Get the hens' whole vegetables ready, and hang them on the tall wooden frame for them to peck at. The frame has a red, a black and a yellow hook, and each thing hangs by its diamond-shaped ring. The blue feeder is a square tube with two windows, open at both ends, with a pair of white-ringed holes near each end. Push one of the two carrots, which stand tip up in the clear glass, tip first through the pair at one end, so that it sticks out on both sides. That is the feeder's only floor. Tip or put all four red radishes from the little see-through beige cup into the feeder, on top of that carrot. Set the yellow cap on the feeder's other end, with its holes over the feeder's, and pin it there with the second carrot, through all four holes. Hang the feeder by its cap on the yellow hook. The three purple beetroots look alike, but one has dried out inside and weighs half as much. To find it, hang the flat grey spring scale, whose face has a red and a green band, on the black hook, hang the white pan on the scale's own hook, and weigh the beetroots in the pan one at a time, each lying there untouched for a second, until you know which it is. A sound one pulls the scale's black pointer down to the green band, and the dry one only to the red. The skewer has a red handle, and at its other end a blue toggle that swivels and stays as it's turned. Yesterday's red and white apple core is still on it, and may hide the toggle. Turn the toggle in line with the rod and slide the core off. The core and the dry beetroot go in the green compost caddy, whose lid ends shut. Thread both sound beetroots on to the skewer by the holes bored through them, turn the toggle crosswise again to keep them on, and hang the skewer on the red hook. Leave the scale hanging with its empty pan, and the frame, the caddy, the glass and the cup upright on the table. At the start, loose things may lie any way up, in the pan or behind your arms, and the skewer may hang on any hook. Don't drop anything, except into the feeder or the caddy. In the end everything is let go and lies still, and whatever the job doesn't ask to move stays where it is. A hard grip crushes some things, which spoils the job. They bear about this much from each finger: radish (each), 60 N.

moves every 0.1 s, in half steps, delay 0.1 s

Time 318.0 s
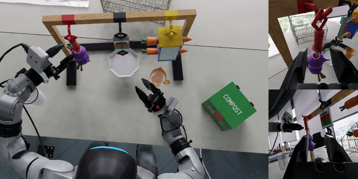C576 R502687306440443556556520580027e544702239 L451669326566520573575496433039e411679256

done
